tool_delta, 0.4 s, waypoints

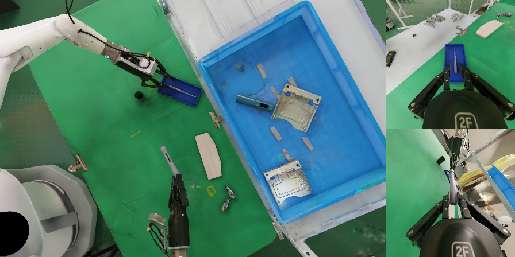R -57 1138 -114, -5 25 97, 52 -82 24, 20. L -92 1212 250, 73 61 -31, -39 0 -92, 28. Camera 1256, 0 100 6, 100 0 0

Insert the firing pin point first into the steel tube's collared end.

R500500500500500500480 L479503519501500500499
